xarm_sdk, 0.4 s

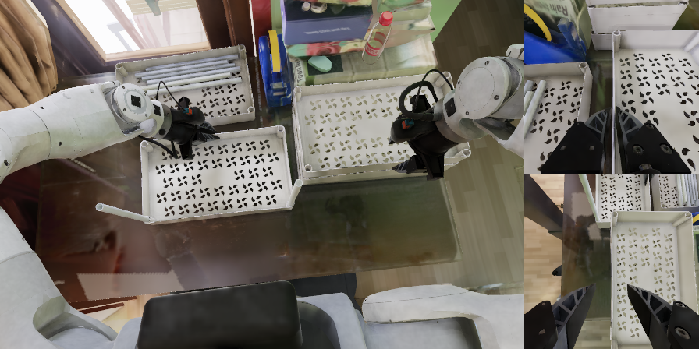R 287 -307 229, 1 26 -97, 100 -2 0, 47. L 439 67 60, 2 -60 -80, -100 1 -3, 4. Camera 96 -49 892, 27 1 -96, -11 -99 -4
right.set_servo_cartesian([287.4, -307.2, 229.1, 179.9, -14.9, 88.8])
right.set_gripper_position(506)
left.set_servo_cartesian([438.5, 66.5, 59.5, -178.2, -36.8, -91.5])
left.set_gripper_position(48)

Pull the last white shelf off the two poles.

right.set_servo_cartesian([287.5, -307.1, 228.9, 179.9, -14.9, 88.8])
right.set_gripper_position(516)
left.set_servo_cartesian([435.4, 63.1, 50.9, -180.1, -37.4, -90.3])
left.set_gripper_position(0)
